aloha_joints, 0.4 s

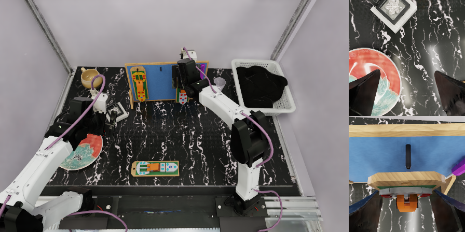R joints 28 114 96 -16 19 13, 510 -82 195, 86 9 -51, 9 -100 -1, 68. L joints -12 63 50 -34 -2 3, 287 251 166, 68 -11 -72, -22 -97 -6, 84. Camera -124 -21 889, 54 -2 -84, 0 -100 2
[-0.207, 1.095, 0.879, -0.599, -0.031, 0.051, 0.99, 0.497, 1.984, 1.671, -0.271, 0.338, 0.234, 0.81]

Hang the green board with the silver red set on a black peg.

[-0.207, 1.095, 0.879, -0.599, -0.031, 0.051, 1.00, 0.487, 2.014, 1.674, -0.250, 0.331, 0.225, 0.66]
